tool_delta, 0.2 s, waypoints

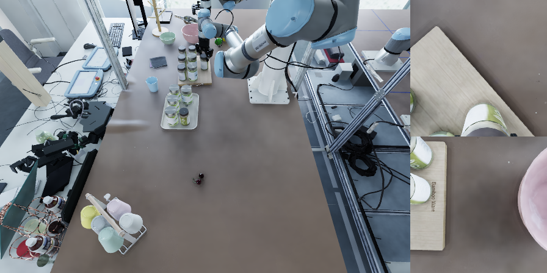R -6 850 1576, 0 100 0, -6 0 100, 86. L -17 915 1318, 0 100 0, 79 0 -62, 58. Camera 1018, -1 82 57, 100 1 0

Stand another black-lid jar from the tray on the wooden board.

R500500500500501501499 L497498505500500500516
